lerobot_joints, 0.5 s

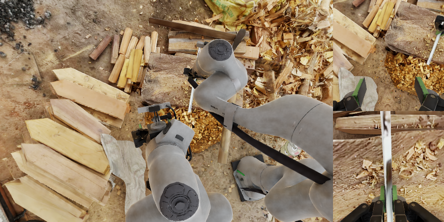R joints 27 9 -4 -127 -1 136 48, 507 15 154, 2 -3 -100, -39 -92 2, 13. L joints 5 -62 6 -161 2 125 10, 343 251 378, 44 0 -90, 1 -100 1, 88. Camera 328 275 1031, 7 -11 -99, -23 -97 9
{"right_j1.pos": 27.0, "right_j2.pos": 9.4, "right_j3.pos": -4.2, "right_j4.pos": -127.0, "right_j5.pos": -1.5, "right_j6.pos": 136.3, "right_j7.pos": 47.5, "right_grip.pos": 15, "left_j1.pos": 5.5, "left_j2.pos": -61.8, "left_j3.pos": 6.4, "left_j4.pos": -161.2, "left_j5.pos": 1.5, "left_j6.pos": 124.6, "left_j7.pos": 9.6, "left_grip.pos": 100}

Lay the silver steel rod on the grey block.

{"right_j1.pos": 26.5, "right_j2.pos": 11.0, "right_j3.pos": -3.6, "right_j4.pos": -126.6, "right_j5.pos": 1.7, "right_j6.pos": 137.2, "right_j7.pos": 46.0, "right_grip.pos": 36, "left_j1.pos": 5.5, "left_j2.pos": -61.8, "left_j3.pos": 6.4, "left_j4.pos": -161.2, "left_j5.pos": 1.5, "left_j6.pos": 124.6, "left_j7.pos": 9.6, "left_grip.pos": 100}
